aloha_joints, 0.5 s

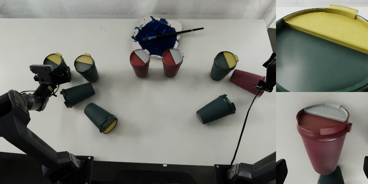R joints -32 107 -82 15 64 89, 373 -418 119, 18 15 -97, -87 48 -9, 99. L joints 32 117 -42 45 -48 -21, 424 442 75, 90 -2 -43, -2 -100 0, 83. Camera -2 -13 843, 38 10 -92, 6 -99 -8
[0.567, 2.039, -0.728, 0.784, -0.839, -0.365, 0.83, -0.558, 1.862, -1.439, 0.253, 1.119, 1.546, 0.99]

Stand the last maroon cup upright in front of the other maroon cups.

[0.596, 1.985, -0.679, 0.821, -0.839, -0.384, 1.00, -0.522, 1.962, -1.327, 0.286, 0.899, 1.516, 1.00]
